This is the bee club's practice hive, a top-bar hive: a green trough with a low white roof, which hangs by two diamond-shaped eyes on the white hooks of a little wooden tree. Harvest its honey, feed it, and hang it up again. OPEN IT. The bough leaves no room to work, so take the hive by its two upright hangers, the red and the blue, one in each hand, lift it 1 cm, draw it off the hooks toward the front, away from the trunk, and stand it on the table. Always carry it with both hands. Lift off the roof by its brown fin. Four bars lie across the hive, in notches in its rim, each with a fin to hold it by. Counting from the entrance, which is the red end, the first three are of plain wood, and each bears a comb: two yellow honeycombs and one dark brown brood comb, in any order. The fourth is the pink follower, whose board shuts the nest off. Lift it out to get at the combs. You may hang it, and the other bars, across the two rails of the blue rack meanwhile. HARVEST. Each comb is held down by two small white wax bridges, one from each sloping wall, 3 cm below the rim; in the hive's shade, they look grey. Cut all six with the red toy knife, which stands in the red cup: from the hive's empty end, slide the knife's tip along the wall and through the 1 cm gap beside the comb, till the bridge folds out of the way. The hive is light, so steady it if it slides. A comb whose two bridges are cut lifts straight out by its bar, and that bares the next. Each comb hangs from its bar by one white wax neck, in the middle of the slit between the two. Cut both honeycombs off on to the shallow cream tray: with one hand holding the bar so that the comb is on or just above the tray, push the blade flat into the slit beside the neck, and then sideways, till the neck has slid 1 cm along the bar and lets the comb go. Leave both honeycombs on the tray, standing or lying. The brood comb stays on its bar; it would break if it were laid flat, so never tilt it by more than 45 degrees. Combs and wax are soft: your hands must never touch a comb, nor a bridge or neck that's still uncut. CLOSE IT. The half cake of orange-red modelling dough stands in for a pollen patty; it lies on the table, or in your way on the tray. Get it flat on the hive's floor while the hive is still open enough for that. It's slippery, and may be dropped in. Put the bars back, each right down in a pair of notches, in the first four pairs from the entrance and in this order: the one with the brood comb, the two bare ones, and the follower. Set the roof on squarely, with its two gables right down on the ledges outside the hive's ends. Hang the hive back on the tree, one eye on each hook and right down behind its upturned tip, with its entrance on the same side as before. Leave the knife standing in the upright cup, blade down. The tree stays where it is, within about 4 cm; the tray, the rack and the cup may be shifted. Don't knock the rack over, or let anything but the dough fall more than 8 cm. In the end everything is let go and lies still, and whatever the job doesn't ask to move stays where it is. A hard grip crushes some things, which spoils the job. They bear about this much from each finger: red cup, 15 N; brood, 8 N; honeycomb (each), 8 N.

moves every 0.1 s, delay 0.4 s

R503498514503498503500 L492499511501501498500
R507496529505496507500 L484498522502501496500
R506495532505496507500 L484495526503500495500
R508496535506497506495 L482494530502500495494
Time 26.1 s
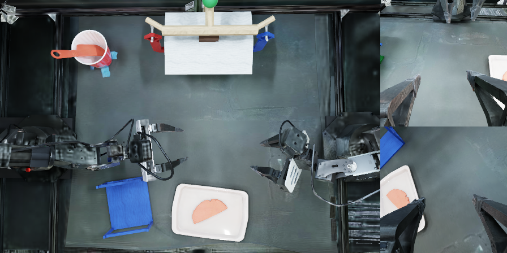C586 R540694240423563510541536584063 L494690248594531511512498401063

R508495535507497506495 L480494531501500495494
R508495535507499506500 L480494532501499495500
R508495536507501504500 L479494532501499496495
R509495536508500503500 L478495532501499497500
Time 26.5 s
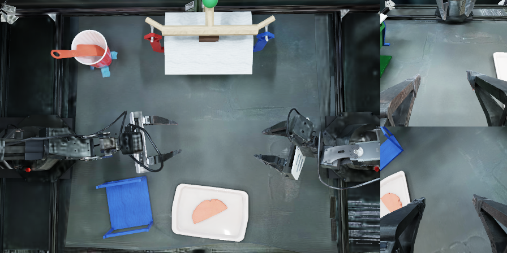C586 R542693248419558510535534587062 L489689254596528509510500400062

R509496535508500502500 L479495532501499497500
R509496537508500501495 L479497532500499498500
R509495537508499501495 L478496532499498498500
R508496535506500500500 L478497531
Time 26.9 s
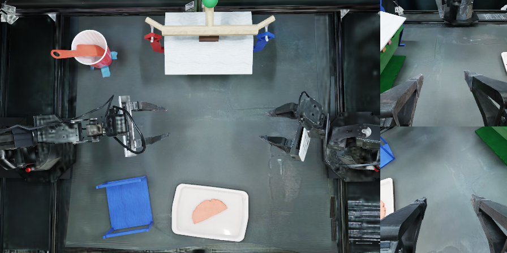C586 R545691261415551514532527591059 L482688264597523510510500401055

R507493537505499500500 L479497532499498500494
R505491538506497500500 L480496534499499501494
R506491538505498500500 L482497533
R506491539504496501494 L485493537500500502500
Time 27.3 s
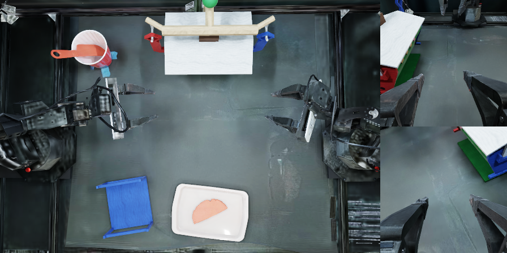C586 R549691276415549521532516593055 L473686277597521512512500401054

R506491540504493501494 L487493538500501503500
R506490539504494501500 L488494538500501503500
R507490539504492502500 L490494539500503505500
R506490536503490503500 L492495538500505506500
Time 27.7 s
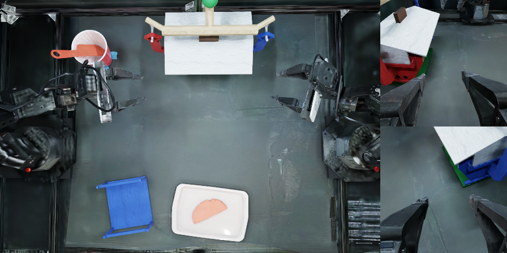C586 R551689288415549520527509596052 L466686287597523512513499401048

R506491534503491503500 L493495536501505506500
R504492526502493503500 L495495528501504505500
R502492521502494503495 L497495524502503504500
R502492518502494503495 L499495521502503504500
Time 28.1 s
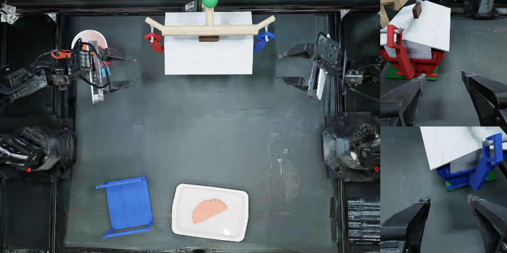C586 R554688299414549514518505598049 L463685297595529509510498400048

R502492518503495503500 L499495520501503504500
R502493515503496503500 L499495519501502503500
R502493513502497502500 L498494517501501502500
R501492512502497502500 L499494516501501502500
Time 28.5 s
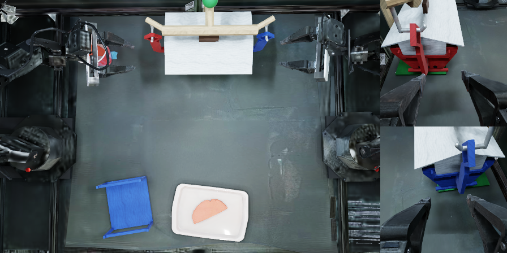C586 R555688307412548505508504600046 L461685305593536503503499400048

R501492513502497502500 L499494516
R501493512502497503500 L499494515501501501500
R501493511502498503500 L499494513
R501493508 L499494511
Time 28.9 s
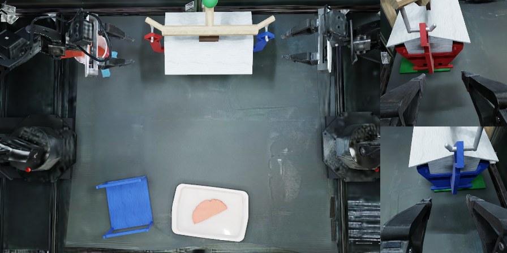C586 R556687310412547501502502600045 L460685309591540499499500400048

R500493506 L500494509
R500493505 L500495508
R499493504 L500495508
R499493504 L500495506
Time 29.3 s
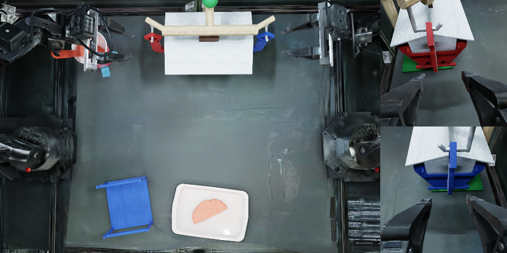C586 R557687313411546498498501600045 L460685311590543496496500400048

R500493505 L500497504
R500494504 L500498502
R500495503
R499497501
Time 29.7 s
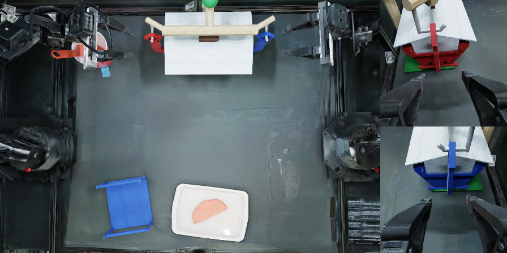C586 R557687313411546497497501600045 L460684313590543497497501400048

R499498500
hold
hold
hold
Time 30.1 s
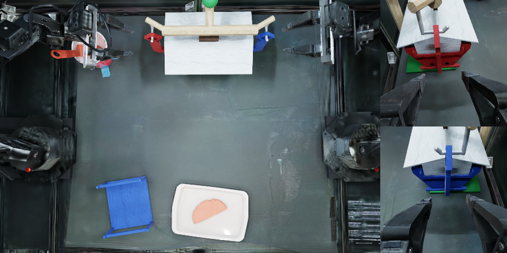C586 R557686314410544498498500600045 L460684313591542498497501400048

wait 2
R490506500 L511506502501500501500
R479511500 L522514505501499501500
R472516499 L530518503
R473516498 L530517501
R480513499 L522512501501500501500
R485512500 L518510500
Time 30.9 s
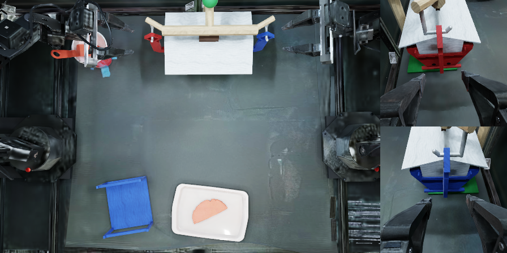C586 R554686315410544500499499600045 L462685315591542500500500400048

R486510500 L517509499
R487510499 L516509498
R489508498 L513507497
R493506499 L508504497
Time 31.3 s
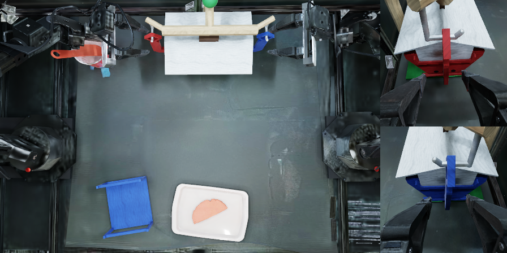C586 R547690315410544499499499600045 L471690316590543501500500400048

R496503499 L504501498
R499504499 L502501497
R498503499 L502501497
R498503498 L502501497
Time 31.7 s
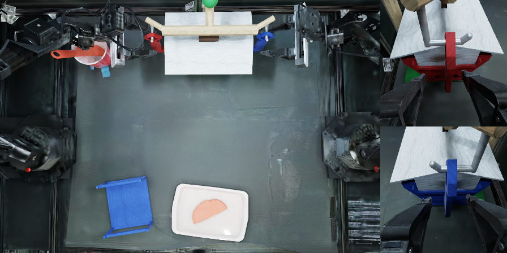C586 R543692315410544499499499600045 L474692316590543501501500400048

R499503499 L502501497
R499502498500500499460 L502501497501501500460
R500501499500500499460 L501500498500501500460
R500501498499500499470 L500501499500501500466
R500501499500500499490 L499501500500500500485
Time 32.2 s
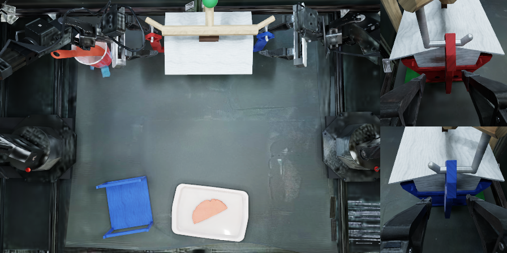C586 R543692315410544499499499600045 L475692316590543501500501400048

R500501499499500500493 L499500502500499500493
R500501499499500500493 L499501502500499500493
R500500499500500500493 L499500501499500500493
R500497498 L499497501
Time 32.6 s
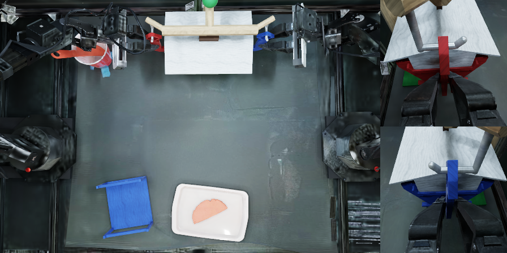C586 R543693315410544499499499600008 L476692315590543499499501400008

R500493499 L499492501
R500489499 L499490501
R500486500 L500486502
R500487502 L499486503
R500489503 L499487505503499499493
R500490502 L499489504503499499493
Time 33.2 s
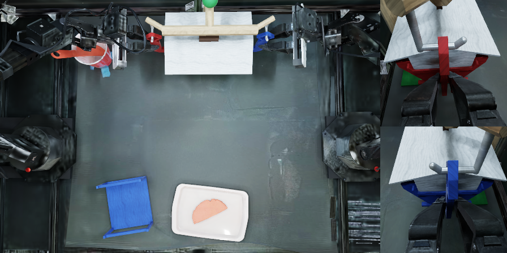C586 R543692314411545499499501600008 L476692315590544498498499400008

R500491503 L499489503
R500491503 L499489504
R500493503 L499491503
R500494501 L499492504
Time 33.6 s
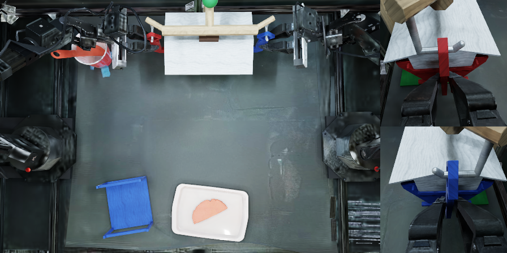C586 R543691314411546499499501600008 L476691315590544498498499400008

R500497501 L499495503
R500498501 L499496504
L499497503
L500497503
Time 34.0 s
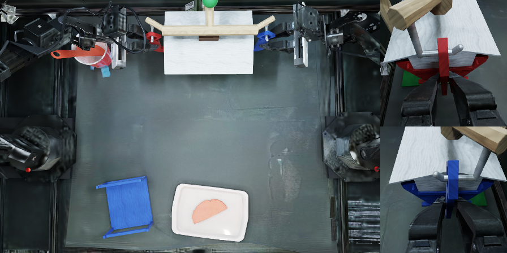C586 R543690314411545499499500600008 L476690315590544499498500400008

L500498502
L499499502
hold
hold
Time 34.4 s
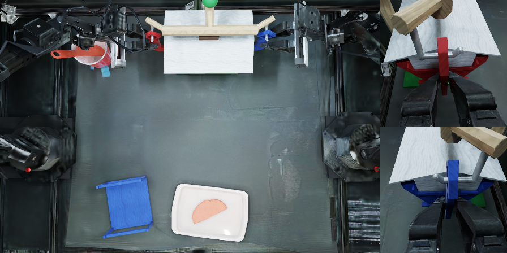C586 R543689314410545499499499600008 L476689315590544499498501400008

R500502489 L500500490
R500502479 L500501480
R500504468 L499504468
R500506462 L499507461
R499509458 L497510456
R497510456 L496511454
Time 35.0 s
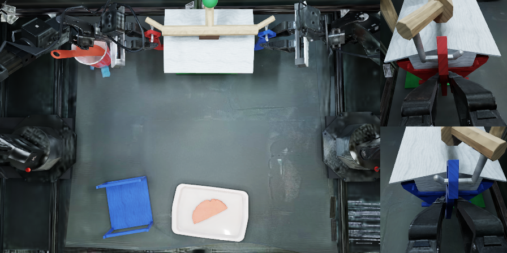C586 R543688312410543500499498600008 L476687314591542500499502400008

R496512457498499498493 L495513454
R496513457498498498493 L494514453
R496514456498498498493 L494515453
R496514458498499498493 L494516455498500502493
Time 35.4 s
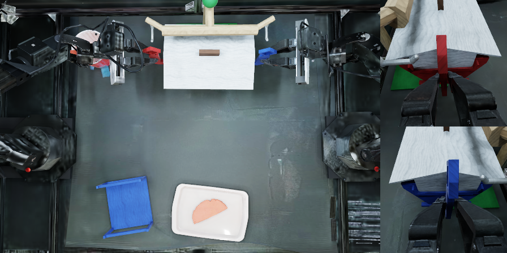C586 R543688301410543500499498600008 L475687303591542501500503400008

R496514457498499498493 L494516454
R496515456498498498493 L493516452498501502493
R495515454498498498493 L493517451497501502493
R497513465498498498493 L495515462498501502493
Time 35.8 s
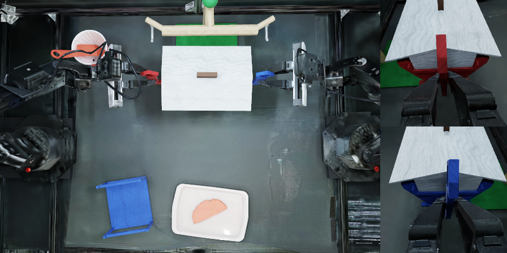C586 R541690286410543500499498600008 L474689288591541502501503400008

R497513465498498498493 L494515462497501503493
R497514461498498498493 L494515458498502503493
R497515457497498497493 L493516454498502503493
R497515455497498497493 L492516452498502503493
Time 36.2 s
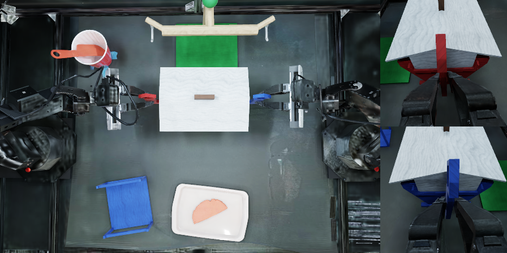C586 R539692274410543499498498600008 L472691275591541503502503400008

R497515454498498497493 L491516452498502503493
R498514458498497497493 L491516456497502503493
R500513464497498497493 L491515461497502503493
R501514468498498497493 L492516465498502503493
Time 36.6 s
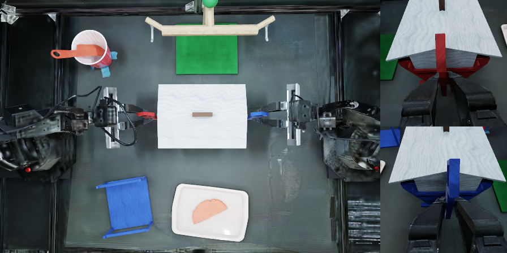C586 R538694263409542500498498600008 L471693263591541505504503400008

R501516470498498497493 L491518466499502503493
R502517475498499497493 L491519473499501503493
R503519480499499496493 L492522479500502503493
R504521485500499496493 L492523483501502503493
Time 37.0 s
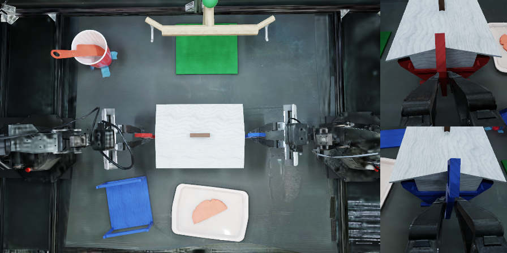C586 R537696251409542498497499600008 L470694251591541504504501400008

R504520487500498497493 L492523485502502504493
R504519488500498497493 L492521487502503504493
R505518489500498496493 L491521488502503504493
R504515491501498496493 L491518490502503504493
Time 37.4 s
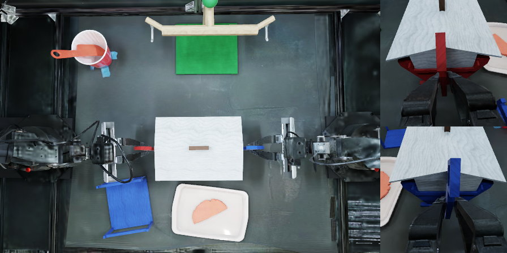C586 R536698244409542497497500600008 L469697244592540504505499400008

R505515493501497497493 L492518492502504503493
R506518495501497497493 L492519494503504503493
R507519495501497496493 L491521495503504503493
R507517496501497496493 L491519495503504504493
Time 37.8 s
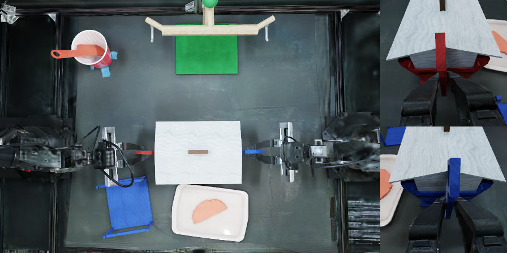C586 R536701242409542497497501600008 L469700242591540504505498400008

R507515496501497496493 L491517494502504504493
R506512496501497496493 L491514495502503504493
R506512495501497496493 L491514494502504504493
R507512496501498496493 L491514494503504504493
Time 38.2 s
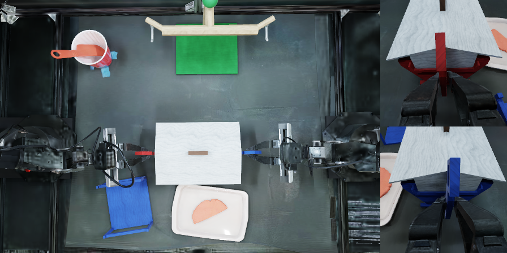C586 R536703242409541497497501600008 L469702242592540504505498400008

R506511495501497496493 L491514494503504504493
R506511496501498496493 L492512495502503504493
R506509496501498497493 L492511495502503504493
R506510496501498496493 L492511495502503504493
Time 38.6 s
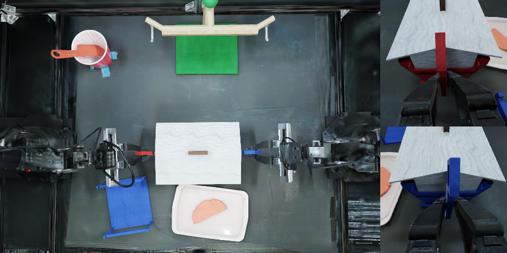C586 R536703242409541497497501600008 L469702242592540504505498400008

R506509497501498496493 L492512495502503504493
R506509497500499497493 L492512496502503504493
R506509497501498497531 L492512495502503504531
R505509497501498496531 L492512495502503504531
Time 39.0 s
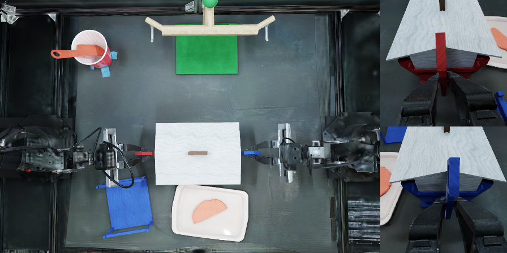C586 R536703241409541497497501600008 L469703241592540504505499400008

R504506499500500497523 L493511495502503504523
R501502500499501499505 L495508495501503503505
L497505496501503501500
R499499501 L499503497
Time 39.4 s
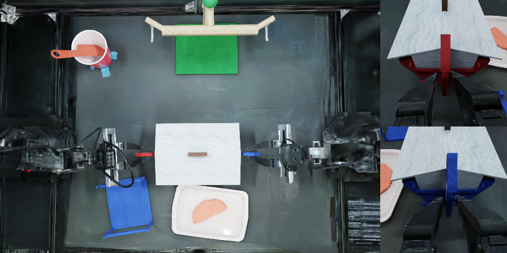C586 R537706240410544495494500600033 L468704242591541505506499400033

R499499501
R504493501505497500500 L492491499492499500500
R509487501510494499500 L483482499483498499500
R512483503513493499500 L475475504480496498500
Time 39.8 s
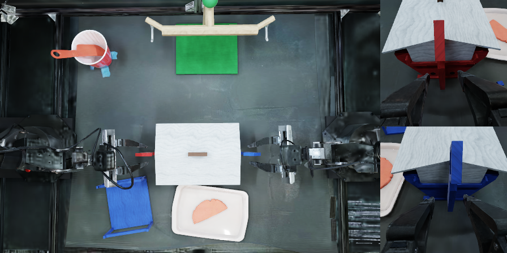C586 R538706240411545495495501600037 L467706241590543503502501400038

R514482504513493499500 L472473510481494497500
R509489504508496499500 L481483508488496498500
R510488506509497499500 L483487514490493498500
R512485508512495499500 L482485521489489498500
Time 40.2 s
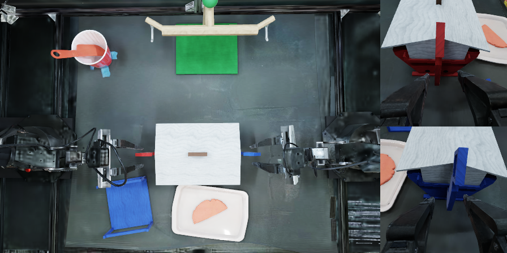C586 R540703240411545494489492599037 L463702239591542498503487401038

R516481511513495499500 L483485531489484500500
R517480515514496499500 L485489536489481502500
R516483520515499497500 L489492538490480505500
R515485525515501495500 L492490538491480506500
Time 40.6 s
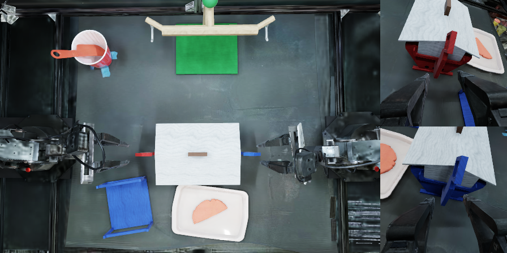C586 R544697241412546493480476595037 L454693244593537498511467406038

R512484529514502493505 L495488537492480507500
R511481530514502493505 L495488536493480508500
R511482529511503491505 L495487536495481509500
R510482529508503490500 L495488536496481510500
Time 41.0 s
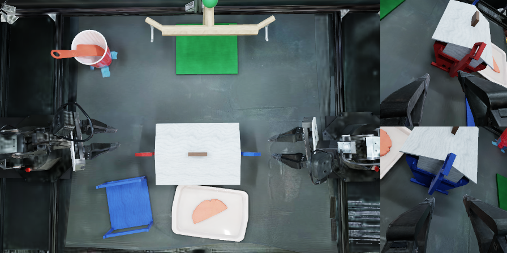C586 R551693248413550499475459588037 L449692256589543513533457416038

R510483528507503489500 L495490536496482511500
R510483528506503488500 L495490536496482512500
R509484526505502487500 L495490536495482512500
R509485527504501486500 L495491535495482512500
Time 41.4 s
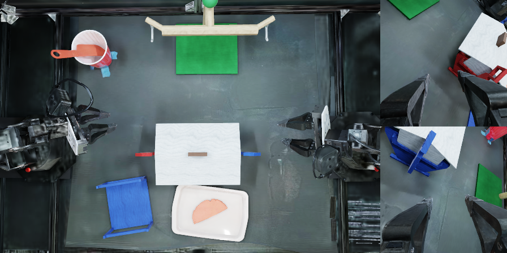C586 R555689257419558509471447580043 L446690265581552526553452430038

R510486527502500485505 L496492534494481512500
R510486526500500485505 L496492534495482512500
R511486526498499485500 L496492534495482512500
R511485525497498485500 L496492535495481512500
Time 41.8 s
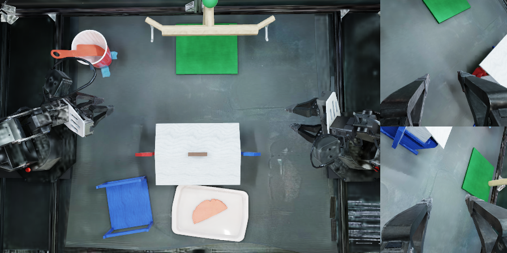C586 R560684267431570516462445574044 L443688277563567538575457450038

R513485525496498485500 L496494534496481512500
R514485524495497486500 L497494534497482512500
R516486523493495487500 L497495534497482512500
R516486523491495488500 L497495535498481512500
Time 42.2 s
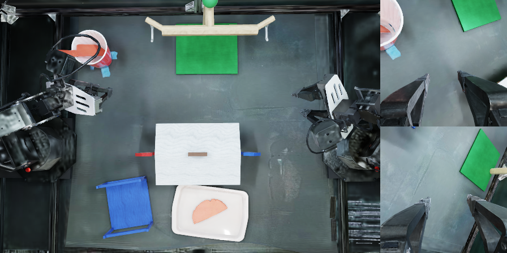C586 R565681276446582516449453572048 L441688287543579543590466472038

R517486522490494489505 L497495535499481512500
R518485520489493491505 L497495535500481512500
R519485518487493493500 L497496535500481512500
R519486517487493495500 L497495535501480512500
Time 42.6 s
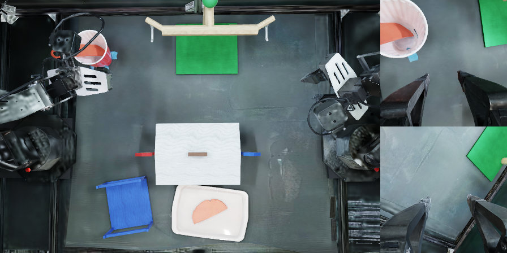C586 R571677284461592507437468571048 L440688297521587545598480494038

R512490511491496498500 L498494525502487508500
R510490508492496499500 L498495523503488507495
R510489507492495499500 L499494523504488506495
R511489508491496499500 L498495523503488507500
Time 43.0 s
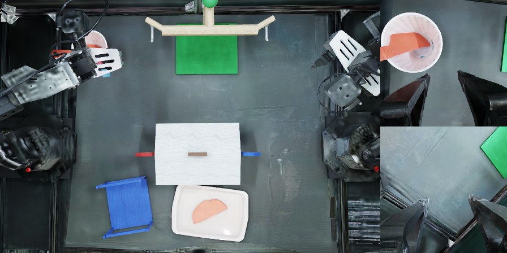C586 R577674290472596491428485567053 L439689307496590544598496517038

R508491506494498500500 L498494518503491504500
R506492505496498501500 L498493516503492503500
R505492504496498501500 L498492515504493503500
R505492505495498501500 L498493515504492503500
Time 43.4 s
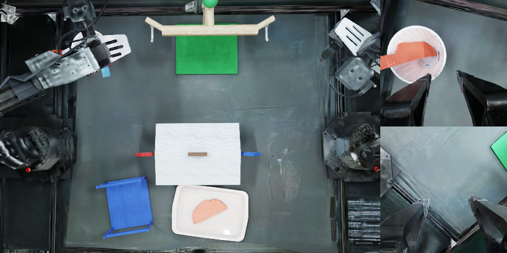C586 R581672293475595481424493564053 L439690312484589544596504528033

R506492505495498501500 L499493515504492503500
R506492504496497501500 L498493516504492503500
R506492504496498501500 L497492516504493503500
R504492503497499501500 L497492513503495502500
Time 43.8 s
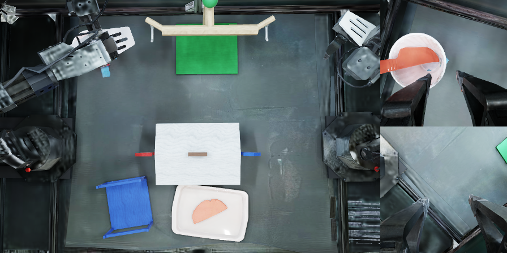C586 R584671294477594474422498562053 L439691315475587543593509536033

R502493502 L498491510503496500500
R501494501 L497491508503497499500
R500494501 L498491507503497499500
R500494501 L498491507503498499500
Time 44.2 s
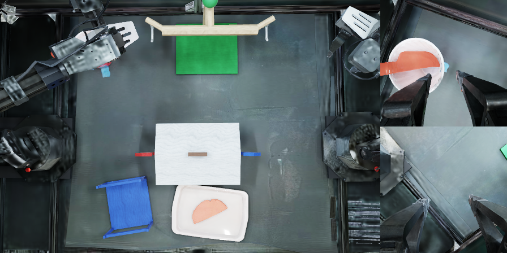C586 R586670296478592468420502560053 L439692318468585542590513542033

R500494502 L498491507503498499500
R500496501 L499493505
R500498501 L499494503
L499496502
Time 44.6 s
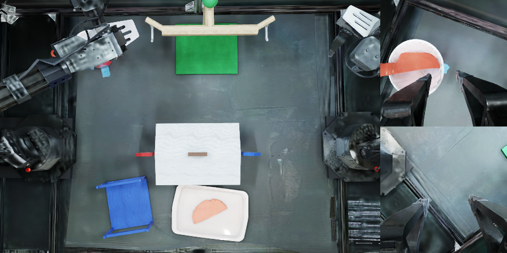C586 R586670296478592468420502560053 L439691319468585542589513543033

L500497501
hold
hold
hold
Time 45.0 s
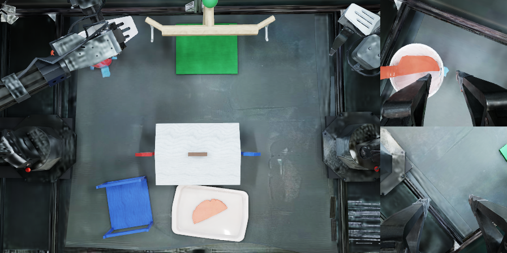C586 R586669296477592468420501560053 L438690320468584543589512544033

hold
L497508501
L495516502
L492522503499500501495
L492523502498500502495
L492521501
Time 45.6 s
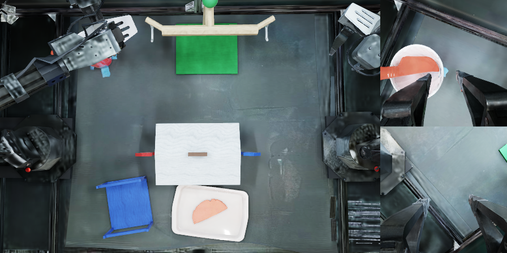C586 R586669296477592468420501560053 L438690320468584544589511544033

L493517499
L494515499
L494515499
L494516499
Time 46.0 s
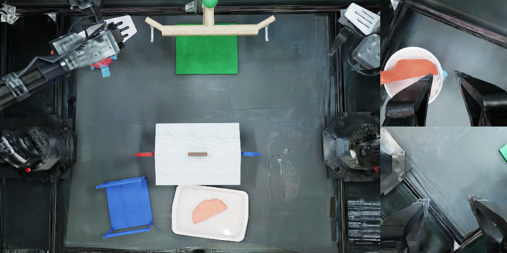C586 R586669296477592468420501560053 L437694322469584544589509545029

L493515499
L493516499
L494514499
L495512497
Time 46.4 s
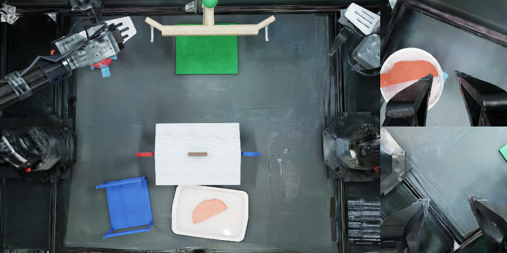C586 R586669296477592468420501560053 L436697323469584544589510544029

L495509497
L495508496
L496507497
L496508497498500501495
